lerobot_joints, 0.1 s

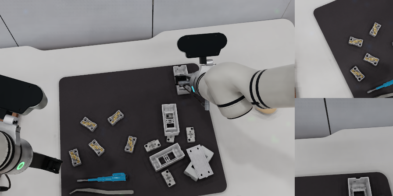R joints 81 102 -17 51 -132 25 115, 519 -131 44, 58 0 -82, -1 -100 -1, 27. L joints -76 -51 -5 -119 -72 40 118, 294 201 167, 19 -9 -98, -42 -91 0, 21. Camera 92 34 789, 45 -6 -89, -13 -99 0
{"right_j1.pos": 80.6, "right_j2.pos": 102.3, "right_j3.pos": -16.8, "right_j4.pos": 50.7, "right_j5.pos": -132.3, "right_j6.pos": 25.2, "right_j7.pos": 114.6, "right_grip.pos": 43, "left_j1.pos": -75.8, "left_j2.pos": -50.7, "left_j3.pos": -4.9, "left_j4.pos": -118.6, "left_j5.pos": -72.2, "left_j6.pos": 40.1, "left_j7.pos": 117.6, "left_grip.pos": 34}

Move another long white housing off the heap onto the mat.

{"right_j1.pos": 83.6, "right_j2.pos": 98.1, "right_j3.pos": -14.1, "right_j4.pos": 64.0, "right_j5.pos": -138.3, "right_j6.pos": 33.3, "right_j7.pos": 121.6, "right_grip.pos": 83, "left_j1.pos": -75.8, "left_j2.pos": -50.7, "left_j3.pos": -4.9, "left_j4.pos": -118.6, "left_j5.pos": -72.2, "left_j6.pos": 40.1, "left_j7.pos": 117.6, "left_grip.pos": 35}
